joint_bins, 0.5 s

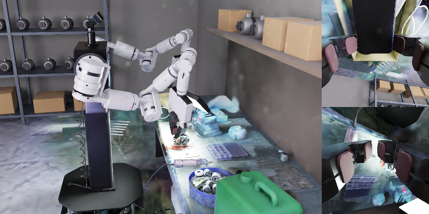R joints 161 -113 -55 -86 145 -144 -45, 431 -276 174, -1 36 -93, -34 88 34, 23. L joints -158 -91 134 -65 -35 133 29, 559 413 219, -10 29 -95, -94 -34 0, 64. Camera 134 -1829 914, 13 93 -34, 99 -14 0

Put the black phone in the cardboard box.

128 128 128 128 128 128 128 61 128 129 126 129 130 128 135 155
